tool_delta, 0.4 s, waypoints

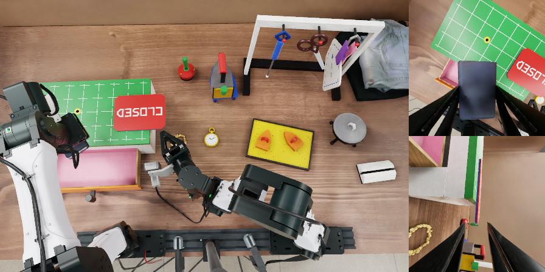R -114 788 259, -54 11 83, -6 -99 9, 35. L -340 691 229, -18 94 29, 84 -1 55, 57. Camera 903, 0 95 32, 100 0 0

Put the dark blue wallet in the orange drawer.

R500500500500500500499 L457410586481502556484
